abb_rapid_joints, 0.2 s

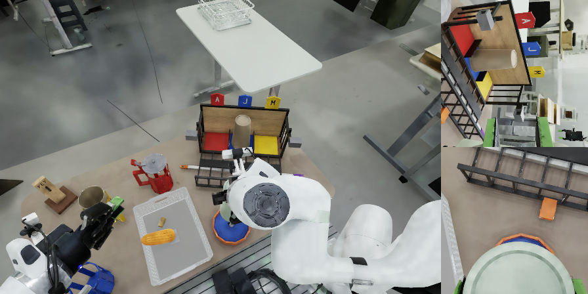R joints 34 -40 21 -139 -15 112 72, 286 -132 292, 48 -14 -87, -27 -96 1, 69. L joints -21 -64 -9 -163 -82 152 -3, 349 164 379, 60 -75 -29, 10 -29 95, 30. Camera 21 49 943, 53 -27 -80, -45 -89 0
T_ROB_R: MoveAbsJ [33.8,-40.4,20.8,-139.3,-14.8,111.5,71.8], vmax, fine, tool0;
T_ROB_R: g_MoveTo 69.1;
T_ROB_L: MoveAbsJ [-21.3,-63.7,-9.3,-163.1,-82.1,152.5,-3.5], vmax, fine, tool0;
T_ROB_L: g_MoveTo 29.8;

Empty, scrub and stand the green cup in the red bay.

T_ROB_R: MoveAbsJ [32.6,-40.9,22.5,-144.1,-14.1,116.4,72.8], vmax, fine, tool0;
T_ROB_R: g_MoveTo 29.0;
T_ROB_L: g_MoveTo 30.0;
